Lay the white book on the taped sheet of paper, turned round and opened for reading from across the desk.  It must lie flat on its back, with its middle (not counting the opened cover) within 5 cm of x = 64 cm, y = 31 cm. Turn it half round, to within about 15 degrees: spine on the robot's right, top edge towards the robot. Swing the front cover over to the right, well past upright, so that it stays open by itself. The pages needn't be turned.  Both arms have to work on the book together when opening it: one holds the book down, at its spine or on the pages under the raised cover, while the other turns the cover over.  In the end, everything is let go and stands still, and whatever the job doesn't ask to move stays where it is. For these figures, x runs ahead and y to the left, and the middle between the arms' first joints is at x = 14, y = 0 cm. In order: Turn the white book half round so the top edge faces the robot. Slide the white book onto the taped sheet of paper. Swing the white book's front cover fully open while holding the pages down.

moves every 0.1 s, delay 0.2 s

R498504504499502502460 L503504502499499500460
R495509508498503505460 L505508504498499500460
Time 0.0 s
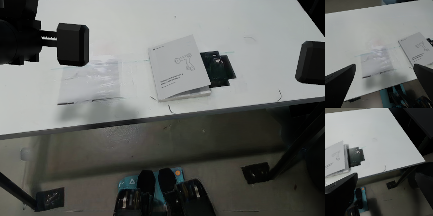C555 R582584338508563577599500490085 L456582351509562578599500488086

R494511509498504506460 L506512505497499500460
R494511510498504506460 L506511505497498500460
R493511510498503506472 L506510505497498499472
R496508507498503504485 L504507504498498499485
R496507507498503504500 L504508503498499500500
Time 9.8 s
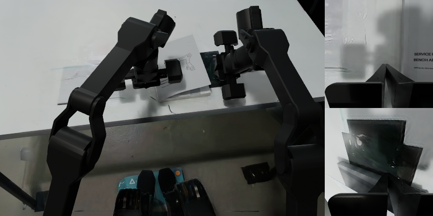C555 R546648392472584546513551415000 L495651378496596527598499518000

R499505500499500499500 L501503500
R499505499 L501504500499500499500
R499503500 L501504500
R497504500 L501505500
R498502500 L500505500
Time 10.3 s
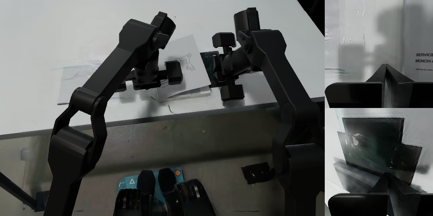C555 R545650391473585545514550414000 L496652378497596527598499518000

R499504499499500500500 L499504500
R500504500 L500503500
R499503500 L500504500
R499505500 L500504500
R499504500
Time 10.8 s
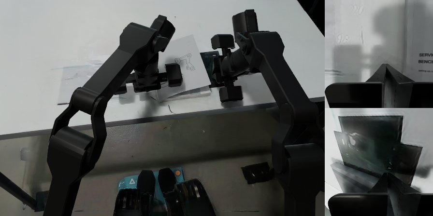C555 R545652391473585544514549414000 L496655378497596527598498518000

R500500500 L500500500
hold
hold
hold
R499502500
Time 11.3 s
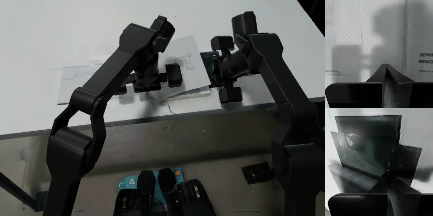C555 R545653391473585544514549414000 L496655378497596527598498518000

R500503501
R499504500
R499505500
R500503500
R500505500
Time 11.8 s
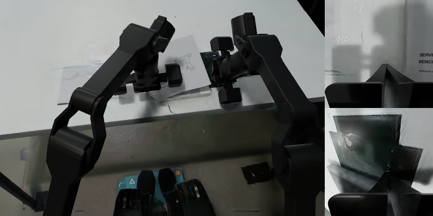C555 R545653391473585545514549414000 L496655378497596527598498518000

R500500500
R500500500
hold
hold
hold
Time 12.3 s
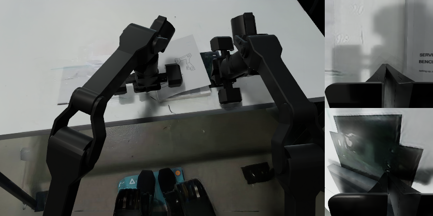C555 R544653392473585545514549414000 L496655378497596527598498518000

R495500499500499500500 L506498501501501500500
R488496497 L511495501503501501500
R489497498 L510496501503501501500
R490497498 L510496501503500500500
R488497498500499500500 L511497503504500500500
R489499498 L509497503504500501500
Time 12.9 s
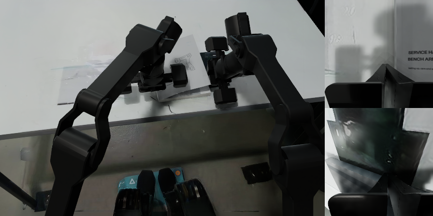C555 R541653391472585544514549414000 L499654378496595530599499516000

R493498498500498501500 L505499497501498500500
R495500496500496501500 L503498492499496499500
R494501494499493500500 L503499488497494498500
R494500493499492500500 L504501484495494498500
R493501495500494501500 L504500489496496498500
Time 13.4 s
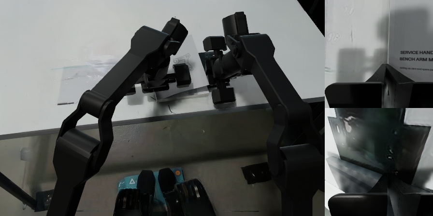C555 R539652390472585544517549415000 L501653377493595531598500522000

R494502495500494501500 L504500489497495498500
R493500494500492500500 L504499487496494498500
R494501495499493500500 L504500489497495499500
R493500494499494501500 L504499489500496499500
R493500493499493501500 L504500487502495499500
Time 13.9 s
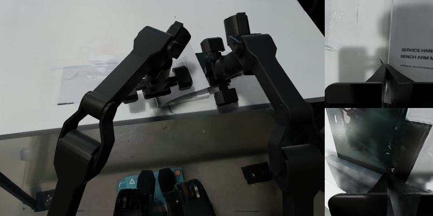C555 R538652388467585540527549417000 L501653371492597523595500532000

R493501494499494501500 L504500490501496499500
R493500495500494501500 L504500491501496499500
R492500495500494501500 L504500490502496499500
R499499498501495501500 L498498490502497499500
R505498502501497501500 L492498492
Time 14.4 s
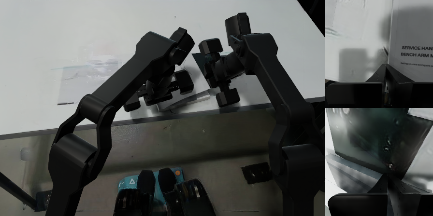C555 R537652387464585538533550420000 L501653366490596525592499539000

R509497504501499502500 L489498493
R508497503 L492498496
R507499496501498498500 L495495504501502500500
R507499490501495496500 L496493510503505499500
R508497488501493495500 L494493512504506499500
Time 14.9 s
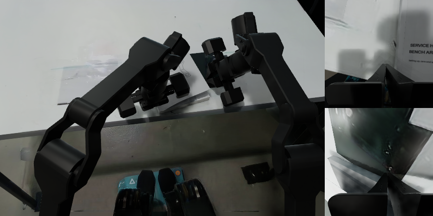C555 R540652386461584537536551422000 L499652365492596527592497538000

R509497488501493494500 L494493513505505499500
R507498490500495495500 L496494510504504499500
R506498490500495496500 L496494510504505499500
R507497489501494495500 L495493511504506499500
R508498488501493495500 L495494512505506499500
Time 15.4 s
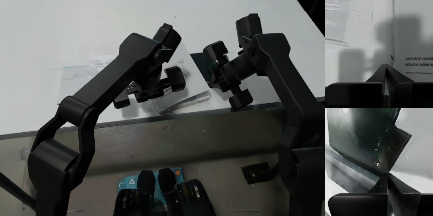C555 R543651381464587533547548426000 L496650370496594533595494531000

R507498488500492495500 L495494513505505499500
R505498492500495496500 L496495509503504499500
R503498493501495496500 L497495510504505499500
R502498492501493495500 L497496512504506499500
R503499490500492494500 L496495514505507499500
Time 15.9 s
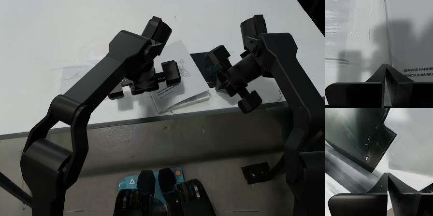C555 R546650376467589530558545432000 L494648376501592539597490522000

R504499490500492494500 L496495513505506499500
R502498491501492495500 L496497513505506499500
R500499491501492495500 L497497514505507499500
R501499491501492494500 L498497515506508499500
R501499492500493495500 L498497513505507499500
